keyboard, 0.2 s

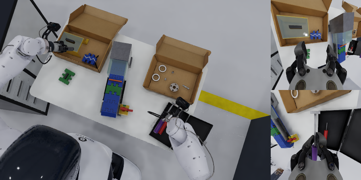R 180 1169 172, -6 89 46, 80 31 -52, 5. L -364 1103 531, 52 78 35, 84 -39 -38, 69. Camera 1321, 1 97 25, 100 -1 0

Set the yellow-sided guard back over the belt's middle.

R> d32 f31 s23 k7 l10 x5 L> a24 f22 w34 i6 q3 j11 z5
